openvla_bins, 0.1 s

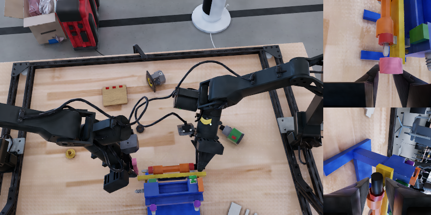R 106 161 791, -18 98 11, 4 12 -99, 24. L -79 173 783, 53 60 60, 9 67 -74, 19. Camera 904, -1 -44 -90

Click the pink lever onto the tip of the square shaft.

128 127 128 129 128 129 75 128 128 128 128 128 128 0
